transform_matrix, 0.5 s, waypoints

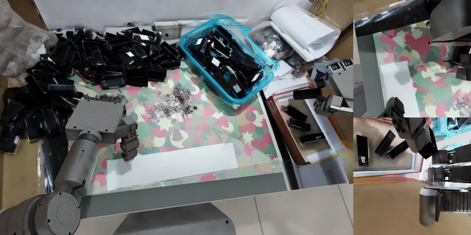R 515 -413 140, 19 -12 -97, -90 37 -22, 17, tips -59 -77 128, -64 -103 127, -35 -109 116, -6 -90 64. L 445 164 73, -44 -16 -88, 83 30 -47, 123, tips -61 50 146, -92 187 128, -73 218 120, -11 105 34. Camera 276 105 655, 34 -17 -92, -12 -98 13
right matrix: -0.385 -0.904 0.186 0.515 -0.922 0.368 -0.122 -0.413 0.042 -0.218 -0.975 0.140; gripper: 0.017; thumb: -0.059 -0.077 0.128; index: -0.064 -0.103 0.127; middle: -0.035 -0.109 0.116; ring: -0.006 -0.090 0.064
left matrix: -0.340 0.831 -0.440 0.445 0.941 0.299 -0.161 0.164 -0.002 -0.468 -0.883 0.073; gripper: 0.123; thumb: -0.061 0.050 0.146; index: -0.092 0.187 0.128; middle: -0.073 0.218 0.120; ring: -0.011 0.105 0.034

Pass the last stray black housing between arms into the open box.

right matrix: -0.384 -0.904 0.187 0.515 -0.923 0.368 -0.114 -0.412 0.034 -0.217 -0.976 0.143; gripper: 0.016; thumb: -0.060 -0.077 0.128; middle: -0.035 -0.108 0.116
left matrix: -0.347 0.825 -0.446 0.439 0.938 0.305 -0.165 0.162 0.000 -0.476 -0.880 0.073; gripper: 0.124; thumb: -0.061 0.051 0.146; index: -0.091 0.187 0.128; middle: -0.072 0.217 0.120; ring: -0.011 0.105 0.033
